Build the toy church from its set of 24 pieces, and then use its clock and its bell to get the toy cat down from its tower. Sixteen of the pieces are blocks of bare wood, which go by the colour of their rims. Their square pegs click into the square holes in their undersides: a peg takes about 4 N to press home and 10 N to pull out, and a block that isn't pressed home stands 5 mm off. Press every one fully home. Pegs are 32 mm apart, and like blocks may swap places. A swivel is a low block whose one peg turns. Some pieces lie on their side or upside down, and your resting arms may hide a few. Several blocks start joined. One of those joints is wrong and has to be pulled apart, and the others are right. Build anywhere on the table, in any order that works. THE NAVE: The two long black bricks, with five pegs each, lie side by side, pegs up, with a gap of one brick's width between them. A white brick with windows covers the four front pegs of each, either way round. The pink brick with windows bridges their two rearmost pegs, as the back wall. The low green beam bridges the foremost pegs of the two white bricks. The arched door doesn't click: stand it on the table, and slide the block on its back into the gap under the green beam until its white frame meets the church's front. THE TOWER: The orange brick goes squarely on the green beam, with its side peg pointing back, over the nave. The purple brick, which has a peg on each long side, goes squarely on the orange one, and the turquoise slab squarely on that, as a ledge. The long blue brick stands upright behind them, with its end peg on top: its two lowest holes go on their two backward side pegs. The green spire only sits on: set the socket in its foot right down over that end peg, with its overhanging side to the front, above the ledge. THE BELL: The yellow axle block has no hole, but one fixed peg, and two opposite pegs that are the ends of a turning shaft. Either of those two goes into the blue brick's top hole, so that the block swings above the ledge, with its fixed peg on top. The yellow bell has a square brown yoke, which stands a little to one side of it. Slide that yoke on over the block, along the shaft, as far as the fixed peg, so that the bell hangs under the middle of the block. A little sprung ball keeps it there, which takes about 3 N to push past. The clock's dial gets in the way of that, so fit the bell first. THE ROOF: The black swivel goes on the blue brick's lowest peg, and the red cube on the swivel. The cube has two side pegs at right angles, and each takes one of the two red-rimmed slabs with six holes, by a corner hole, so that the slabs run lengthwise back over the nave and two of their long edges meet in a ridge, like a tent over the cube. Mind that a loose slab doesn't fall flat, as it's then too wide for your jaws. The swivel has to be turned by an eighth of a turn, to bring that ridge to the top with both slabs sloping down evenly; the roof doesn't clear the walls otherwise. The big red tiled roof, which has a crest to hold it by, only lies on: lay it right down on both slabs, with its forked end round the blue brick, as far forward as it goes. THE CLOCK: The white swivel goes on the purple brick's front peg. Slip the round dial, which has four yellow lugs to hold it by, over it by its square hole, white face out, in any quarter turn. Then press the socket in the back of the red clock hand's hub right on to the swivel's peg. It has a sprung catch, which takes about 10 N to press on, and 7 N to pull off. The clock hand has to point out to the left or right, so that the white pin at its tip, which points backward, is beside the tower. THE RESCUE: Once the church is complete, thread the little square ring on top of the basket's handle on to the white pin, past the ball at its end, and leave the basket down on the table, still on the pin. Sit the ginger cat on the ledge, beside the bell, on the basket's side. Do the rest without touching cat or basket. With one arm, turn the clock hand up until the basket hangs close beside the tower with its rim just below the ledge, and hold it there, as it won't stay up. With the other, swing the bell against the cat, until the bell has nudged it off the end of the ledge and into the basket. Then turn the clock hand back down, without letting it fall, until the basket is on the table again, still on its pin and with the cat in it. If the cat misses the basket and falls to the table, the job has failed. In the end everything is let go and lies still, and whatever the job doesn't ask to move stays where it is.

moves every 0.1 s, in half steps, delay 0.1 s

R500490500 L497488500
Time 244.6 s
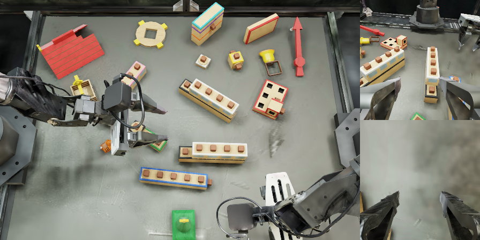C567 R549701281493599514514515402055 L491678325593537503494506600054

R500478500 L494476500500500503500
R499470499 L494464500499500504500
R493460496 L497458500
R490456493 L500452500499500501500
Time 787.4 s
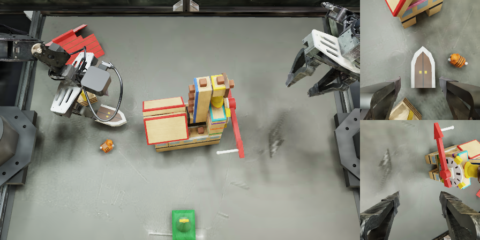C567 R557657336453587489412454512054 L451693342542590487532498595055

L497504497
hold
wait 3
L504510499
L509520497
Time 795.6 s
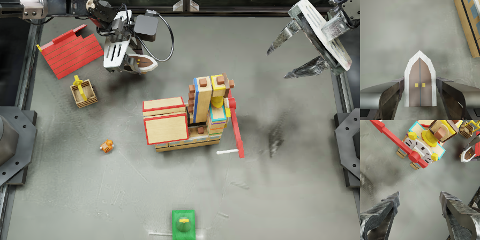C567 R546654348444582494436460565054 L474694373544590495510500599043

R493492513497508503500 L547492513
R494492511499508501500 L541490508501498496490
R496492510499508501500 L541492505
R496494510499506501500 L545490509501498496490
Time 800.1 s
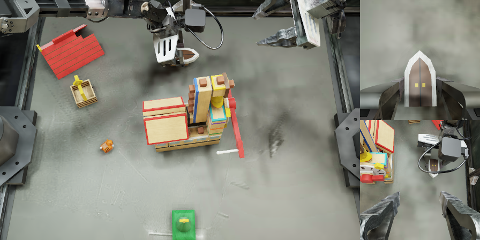C567 R537651367435576505490485598054 L500704385545589502497500600043

R500496503 L509500489
L507500490
L507500490
L507500490
L507500490
L507500490
L507500490500504500514
L507500490500504500512
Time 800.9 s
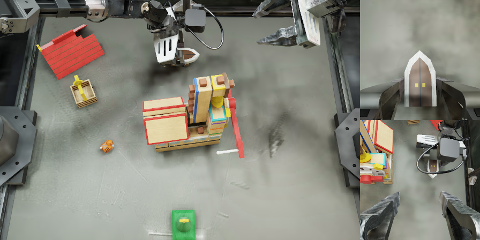C567 R537651367435576506491484598054 L500704385546589502497499600044

L507500490500504500510
L504490499
L501490504
L503488506
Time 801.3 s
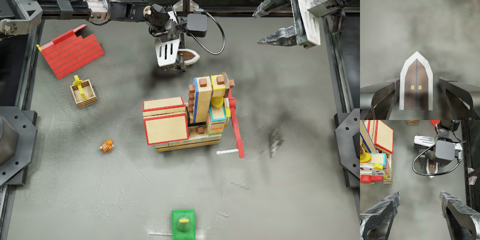C567 R537651367435576506491484598054 L501705383545589500499500600054

L500490506
L494480506
L486472505501498499500
L486472505
L482472507
L477472508
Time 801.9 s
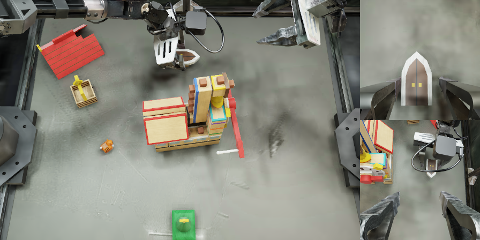C567 R537651367435576506491484598054 L500702383545589500500499600054

L476466510
L477478508
R493508504 L479478507
R486512511497500497500 L479472507
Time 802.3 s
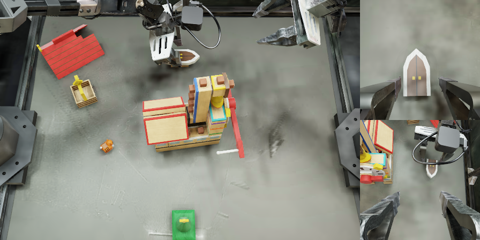C567 R537651367435576506491484598054 L498698383545589501500499600054

R480516517494502497500 L477466508
R476520515496500496500 L476466507
R484514510 L482478507
R486510508 L476484512499492501476
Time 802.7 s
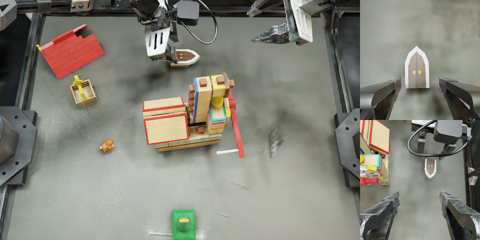C567 R535653370436577505491486599054 L496693383545589501500499600054

R486512505497500497500 L472484517499492501476
R483514508 L464480521500490500486
R482514507497500497500 L464480521500490500500
R482514507 L463480519500492500500
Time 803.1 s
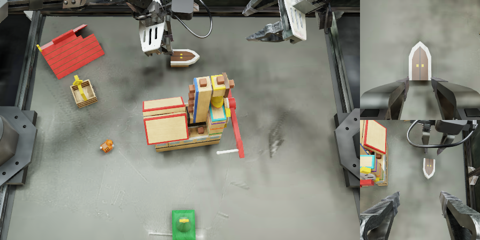C567 R533655372437578505492487599054 L492690384545589502498499600030

R483516505 L464484518500492500500
R483514503497500497500 L463486519500492500500
R483512503 L462488518500492500500
R484512501 L460488519500492500500
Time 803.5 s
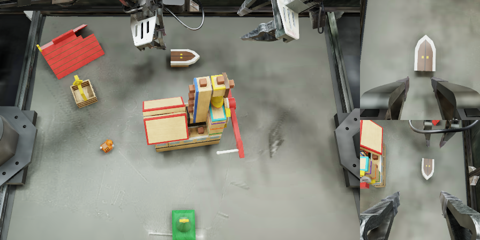C567 R530657374438578504493489599054 L487688387545589503494499600030

R484512501 L460490519500492500500
R484514501499500499500 L462490518500492500500
R486514503 L462492518499490501500
R484512501497498497500 L463492517499492501500
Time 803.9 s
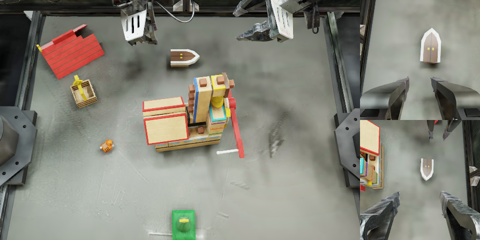C567 R528659375439579504493489599054 L482685389546589505491499600030

R487512501 L464494515500492500500
R487512498 L463494517500492500500
R486512500 L462494515500492500500
R487512501499500499500 L460492514500492500500
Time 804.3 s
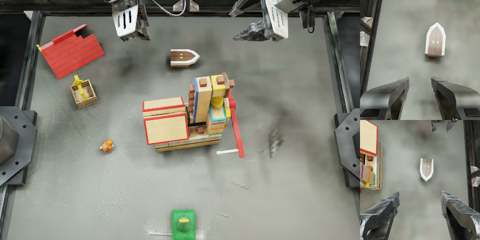C567 R527661376440580503493491599054 L477684391545589506488499599030

R486512500 L460494514499492499500
R486512500497500497500 L459494512499492501500
R484514501 L459496512499490501500
R486512500 L457496511499490501500
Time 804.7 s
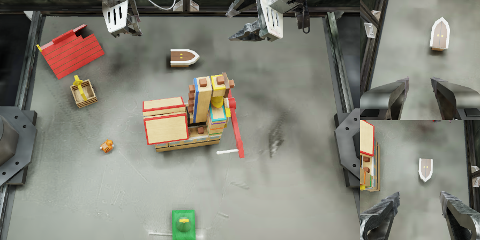C567 R525663378441580503494492599054 L472682393546589508484499599030

R487512498 L463496511500492500500
R487510498499498499500 L462498509499492501500
R487510501 L462498509499492501500
R487514501 L459500507499492501500
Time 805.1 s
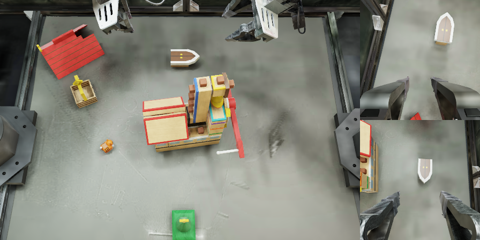C567 R523665379441581502494492600054 L466680394546589510481499598030

R486514500499500499500 L457498508497492500500
R484512498 L457498508497492500500
R486510500499500499500 L459498507499490501500
R486512500 L458500505499490501500
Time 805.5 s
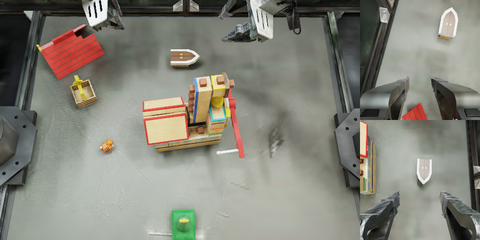C567 R521667380442582502494493600054 L461679395546588511477500597030

R487508498 L463500505500492500500
R489512497499498499500 L460502505499492501500
R487510498 L459502504499492501500
R486514497497498497500 L459502501497492500500
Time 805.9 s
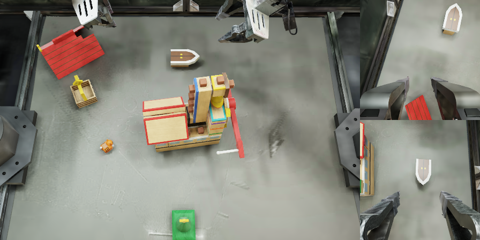C567 R520669381443582502495494600054 L455677395545588513474499596030

R487512498 L459502501497490500500
R487512498 L459504501497490500500
R486512497499500499500 L458504499499490501500
R486512500 L458504499499490501500
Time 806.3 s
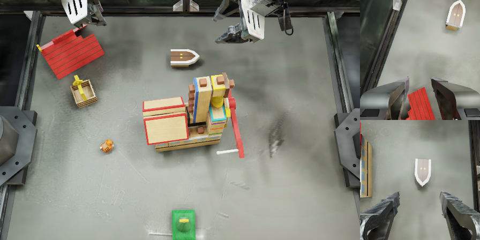C567 R518672381444583501495495600054 L449676395546588515470499595030

R487508498 L462504501499492501500
R490508498 L462506501497492500500
R489512497499498499500 L460506497499492501500
R486512497 L459506495496490501500
